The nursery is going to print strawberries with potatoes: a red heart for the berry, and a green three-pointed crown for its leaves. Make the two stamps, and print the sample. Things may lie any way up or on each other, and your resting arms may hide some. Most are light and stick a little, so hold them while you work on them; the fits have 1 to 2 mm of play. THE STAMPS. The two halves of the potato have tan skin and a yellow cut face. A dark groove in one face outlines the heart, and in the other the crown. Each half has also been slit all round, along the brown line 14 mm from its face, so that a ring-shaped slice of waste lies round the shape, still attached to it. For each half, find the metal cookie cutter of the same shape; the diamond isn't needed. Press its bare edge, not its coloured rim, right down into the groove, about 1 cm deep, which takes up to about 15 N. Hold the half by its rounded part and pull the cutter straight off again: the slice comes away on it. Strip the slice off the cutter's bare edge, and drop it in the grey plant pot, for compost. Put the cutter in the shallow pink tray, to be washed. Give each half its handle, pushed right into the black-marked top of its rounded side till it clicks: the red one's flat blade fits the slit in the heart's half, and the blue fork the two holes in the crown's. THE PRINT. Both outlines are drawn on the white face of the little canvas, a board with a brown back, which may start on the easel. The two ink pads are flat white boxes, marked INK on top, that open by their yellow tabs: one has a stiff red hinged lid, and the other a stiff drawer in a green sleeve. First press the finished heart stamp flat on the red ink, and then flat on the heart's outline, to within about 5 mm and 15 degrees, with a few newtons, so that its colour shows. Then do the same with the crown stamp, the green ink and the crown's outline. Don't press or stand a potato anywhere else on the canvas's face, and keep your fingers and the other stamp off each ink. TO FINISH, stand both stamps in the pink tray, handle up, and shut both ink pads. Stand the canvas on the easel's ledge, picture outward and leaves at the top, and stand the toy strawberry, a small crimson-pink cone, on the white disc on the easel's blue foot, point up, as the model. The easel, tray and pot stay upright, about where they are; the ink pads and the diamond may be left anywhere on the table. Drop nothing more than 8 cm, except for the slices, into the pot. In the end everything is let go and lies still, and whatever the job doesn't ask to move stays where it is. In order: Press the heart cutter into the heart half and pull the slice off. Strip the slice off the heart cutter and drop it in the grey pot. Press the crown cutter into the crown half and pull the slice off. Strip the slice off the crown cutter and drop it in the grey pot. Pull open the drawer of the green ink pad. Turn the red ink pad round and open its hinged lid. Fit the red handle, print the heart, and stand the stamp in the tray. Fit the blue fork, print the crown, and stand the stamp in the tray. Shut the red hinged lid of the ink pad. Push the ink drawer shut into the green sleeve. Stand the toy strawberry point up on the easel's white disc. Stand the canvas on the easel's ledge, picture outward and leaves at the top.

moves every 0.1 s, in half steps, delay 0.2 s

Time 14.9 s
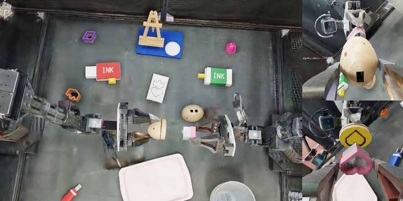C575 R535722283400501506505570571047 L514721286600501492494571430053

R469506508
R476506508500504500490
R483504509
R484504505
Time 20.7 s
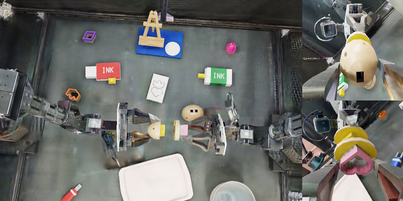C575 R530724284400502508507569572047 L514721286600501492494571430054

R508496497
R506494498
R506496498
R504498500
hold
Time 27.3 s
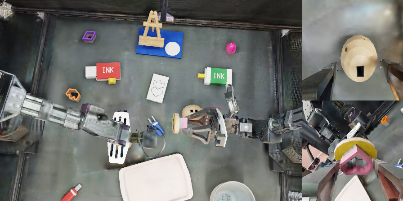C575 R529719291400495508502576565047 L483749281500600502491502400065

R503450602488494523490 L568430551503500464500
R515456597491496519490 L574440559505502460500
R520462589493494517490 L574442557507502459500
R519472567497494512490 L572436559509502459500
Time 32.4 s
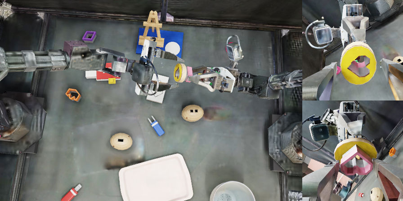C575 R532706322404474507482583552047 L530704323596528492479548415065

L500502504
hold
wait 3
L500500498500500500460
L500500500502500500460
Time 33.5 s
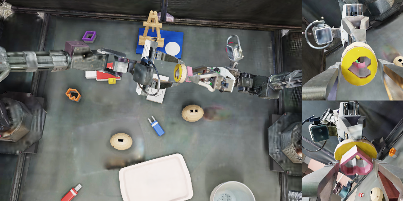C575 R532706322404474507482583552047 L531705323596528492479549415052

L484498505
L471494510500498500490
L471492508
R502500504 L467492508
L467492508
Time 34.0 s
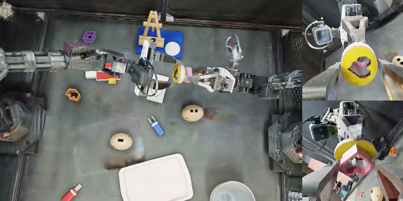C575 R532706322404475507482583552047 L529704323596528492479549416052

L468488506
L472490506
L474492506
L474494508
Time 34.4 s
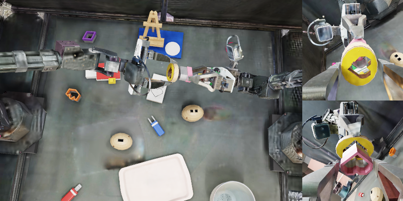C575 R532706322404475507482583552047 L525703323596528492479549416052

L476492506
L476490506
L482494505
L486498507
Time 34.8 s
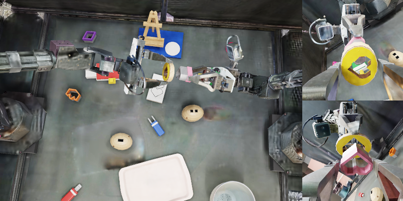C575 R532706322404474507482583552047 L522702323596528492479549416052

L490500505
L492500505
L492498505
L492500507
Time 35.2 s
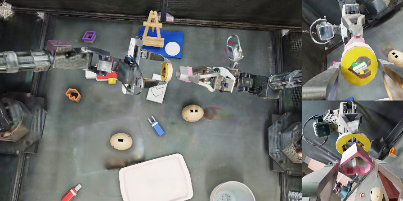C575 R532706322404474507482583552047 L521702323596528492479549416052

L494500506
L496500502
hold
hold
hold
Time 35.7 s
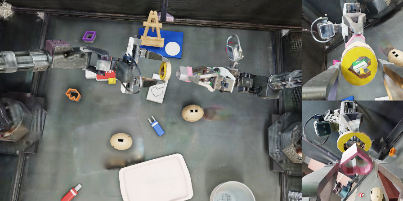C575 R532706322404474507482583552047 L520702324596528493479549415052

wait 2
R498486476511502489490
R497474452523504480490
R503468432530506476490
R509474423532504474490
R521484426532506470490
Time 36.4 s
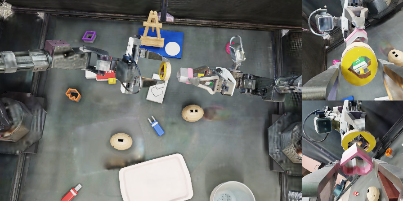C575 R532703319402480508489579560047 L520702324596528493480549415052

R527494428532508468490
R522516436533508458490
R512534445532506450490
R497552456528504444490
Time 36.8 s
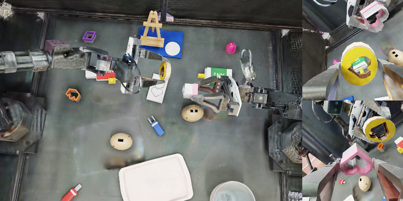C575 R535699307401496510505564576047 L520702324596528493480549415052

R485562463524500440490
R479556461522496438490
R481548457520492438490
R490540445518486437490
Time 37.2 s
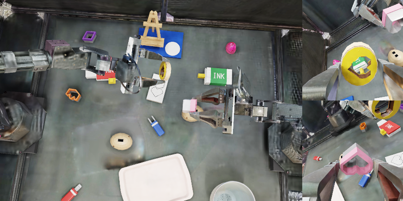C575 R535708299405528514525542587047 L520702324596528493480549415052

R497538432514482437490
R501534424512476441490
R500534418510474443490
R495536408508470439490
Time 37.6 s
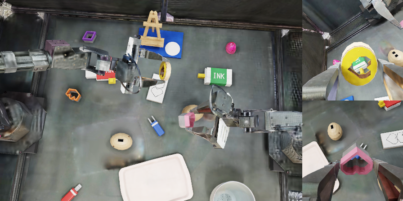C575 R534716290421560512529520594047 L520702324596528493480549415052

R491536402508468437490
R480544393507464435490
R474552390507464433490
R474558388505464435490
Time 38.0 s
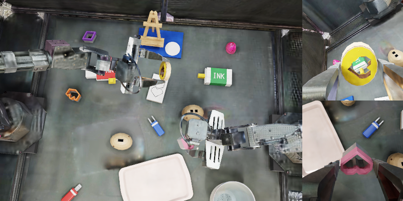C575 R534723275447585504516505599047 L520702324596528493480549415052

R480562387506464439490
R487558399504468450490
R494552412503472458490
R498554438502480472490
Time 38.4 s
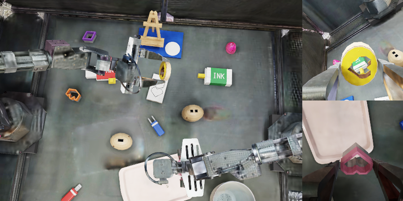C575 R531734256483599501494498600047 L520702324596528493480549415052

R499558458501488482490
R498548476501494490490
R497538484
R497528488
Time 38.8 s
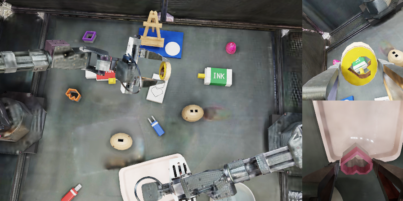C575 R531745247501600501483499598047 L520702324596528493480549415052

R497524488
R501514490
R503508492
R504504494
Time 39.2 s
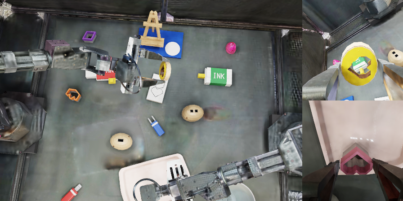C575 R530750246501600501482499598047 L520702324596528493480549415051

R506502494
R506500494
R508502493
R506500494
R506500494
R506502496
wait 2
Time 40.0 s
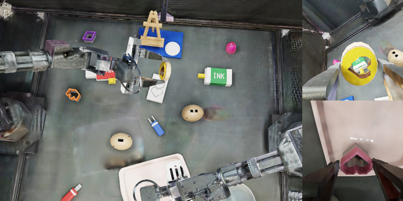C575 R530750246501600501481499598047 L520702324596528493480549415051

hold
hold
R502502502500500500514
R502502502500500500511
R500500502500500500509
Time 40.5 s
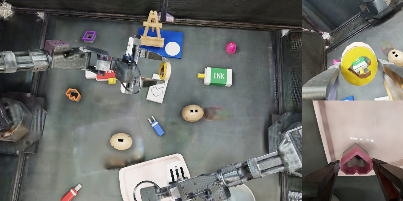C575 R530750245501600502481499598047 L520702324596528493480549415051

R494496500
R496498500
R494496502
R496454500 L540500471498510500490
R498412502498500502500 L578500444494516500490
R512368505495498514500 L578500440494516500490
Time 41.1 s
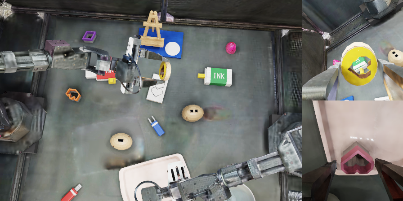C575 R531751245503600502481499598056 L520702324596528493479548415051

R527346510492496525500 L555504452496512502490
R549348517490494529500 L570506437494512502490
R568360523490494529500 L600508407492518503490
R582376528492492529500 L611512370490524501490
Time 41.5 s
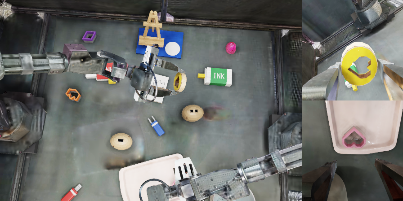C575 R534731246495600499480500598056 L531702315595528484472545415051

R590386530492492531500 L608514360492524501490
R594404531492494531500 L592518363492522503490
R598420531494494528500 L583516368492520503490
R601438533494492528500 L569516373492516501490
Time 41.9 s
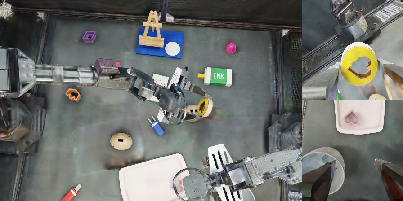C575 R548708251477597493476501597056 L549705295591528471461539416051

R600450531494492528500 L561514371494516500490
R598466531494492528500 L549514376494516500490
R594480529496492526500 L542510383494514498490
R576494527498494522500 L536512385494514498490
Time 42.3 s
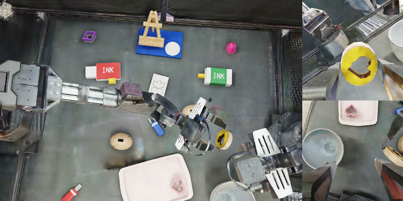C575 R566695257459590487472501596056 L561710273587529460452533419051

R562502520497494518500 L532514383494512500490
R533508510501496508500 L525512378494514500490
R512510503 L519512374494514498490
R502510500 L512510381496514498490
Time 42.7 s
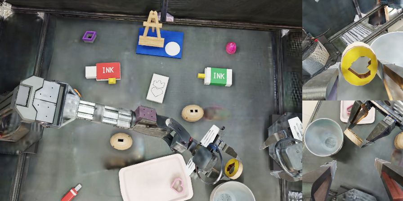C575 R579692261445582482469500595056 L567715253583528452445529422051

R498510500 L508508389496512498490
R496508500 L507500429498506498490
R496510500 L505490464
R496508500 L505484492
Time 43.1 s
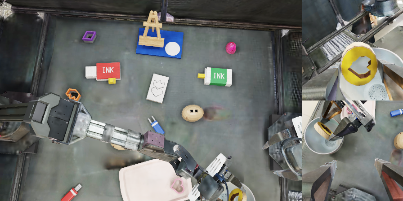C575 R580692262445581482468499595056 L568720234579528445439526425051

R498506500 L506484502
L506482500
L506482502
L504484500
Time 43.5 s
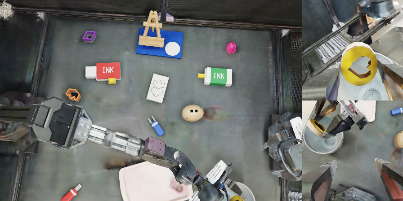C575 R580693261446582482468499595056 L568720231578528444438526426051

L504490502
L502490502
L500494502
L500496500
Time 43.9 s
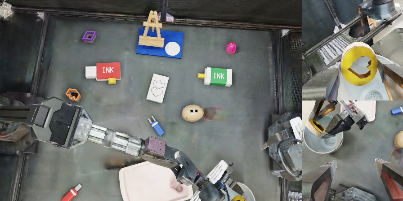C575 R580693261446582483468499595056 L569719231579527445439526426051

L500494500
L500496502
L500496502
hold
L500498500500500500515
L500496502498500500515
L500496500500500498512
hold
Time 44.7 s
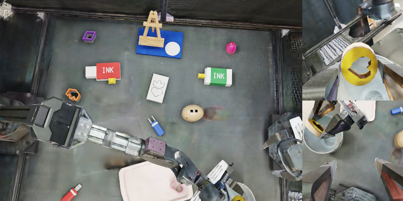C575 R580693262446583483468499595056 L569719231579527445439526426058

hold
hold
hold
hold
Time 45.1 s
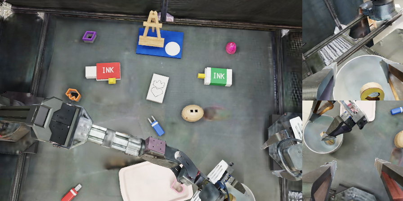C575 R580693262446583483468499595056 L569718231579526445439526425065

hold
L506482530508494497500
L514466559516488493500
L519464599525480490500
L519480627533474490500
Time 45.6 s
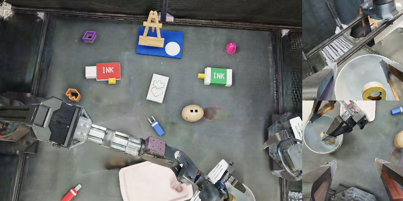C575 R580693262446583483468499595056 L569718232579527445439528426065

L513496631535474491500
L507500624534476496500
L498502618532476500500
L492506613532478502500
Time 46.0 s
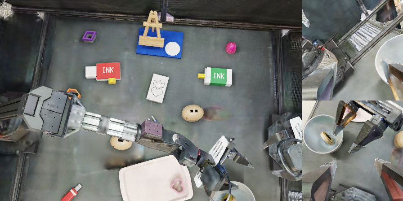C575 R580693262446583483468499595056 L572713251587529461451547426065

L485510623536478505500
L478512636539476509500
L465516651545476515500
L451522662549476519500
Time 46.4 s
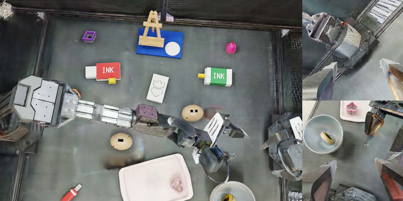C575 R580693262446583483468499595056 L571713274591537482461564434065

R480512499500500498508 L439526657550478525500
R460524499500498496508 L428532647544480531500
R421560516497500492505 L421534630536484533500
R392582532495504492500 L416538616532486534500
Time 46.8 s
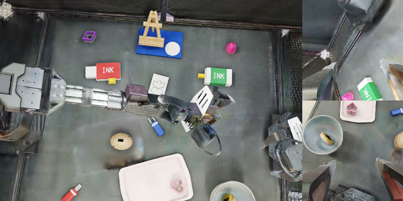C575 R579694261446583483467499595059 L564715299589546504462579451065

R386596560493514492500 L409538607531488536500
R397598578492518497500 L405540599529492538500
R420592590494520498500 L402540585525496540500
R437588597496524500500 L401542577521496541500
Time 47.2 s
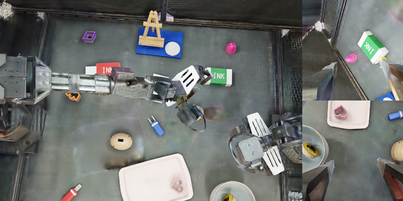C575 R560709269451585483468500595064 L548719323576560525447579470065

R457582597498524500500 L400544565517498541500
R473578596498526500500 L402544557513502541500
R488572591500524500500 L405542547509504539500
R496566586502524500500 L409540539507504538500
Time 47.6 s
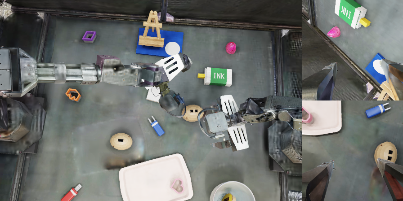C575 R550724284450586488478501598064 L534723335562571534432570480065

R496552562502518500500 L422536528504502532500
R495542540500512500500 L435534519502502526500
R494536525500508500500 L443530514502504524500
R496534522500508500500 L445530514500504524500
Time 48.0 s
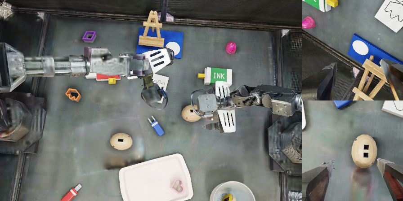C575 R548738300450587496492500600064 L518727343547580537417554487065

R497524518500508500500 L435532513500506526500
R499518512500506500500 L425534511498508530500
R500506504 L406538509495512536500
L392544508493514541500
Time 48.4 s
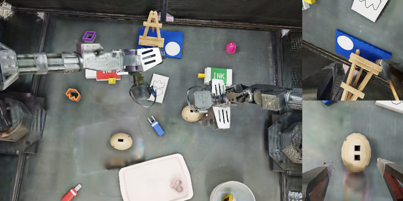C575 R547744305451587498495499600064 L508729345538585535410543491065

R502494500 L369546495487520547500
R502496498 L353548484482528553500
R500494498 L347544469474532552500
R500494498 L349540457467534548500
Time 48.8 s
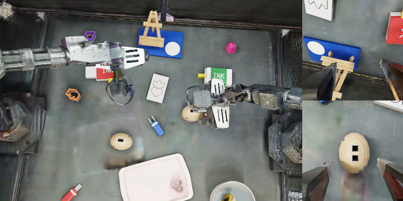C575 R547745305451587499496499600064 L490733345521594528402521503065

R500494498 L358536444463534541500
R498494498 L365534435459536537500
R500496498 L379526428456536531500
L388520424454536525500
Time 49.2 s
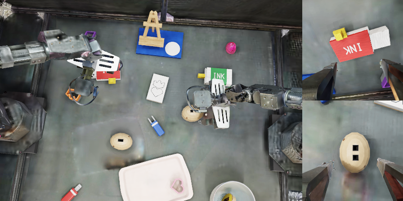C575 R547745305451587499496499600064 L466736338502600509403500525065

L405516427457530519500
L417514432459526515500
L446516452473516512500
L468516474485504511500
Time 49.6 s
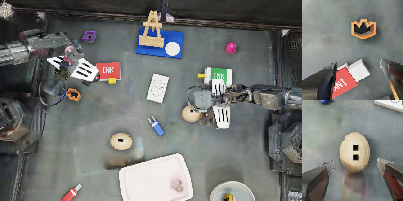C575 R547744305451587499496499600064 L450736327493599486412500547065

L481518485491500511500
L483518487493500511500
L483518489493500511500
L483518489493502511500
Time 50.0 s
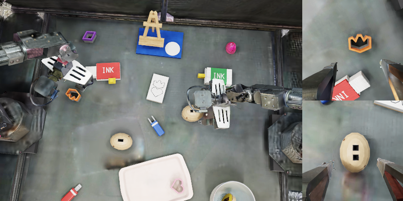C575 R547744305451587499496499600064 L446736324491598480414503550065

L487514493495500508500
L492510497496500506500
L496506498
hold
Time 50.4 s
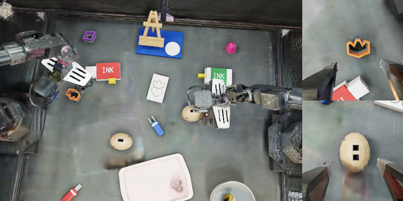C575 R547744305451587499496499600064 L445737322488597478414501550065

hold
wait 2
R494504498 L495528492
R494510494 L491552487
R492514495 L493556486
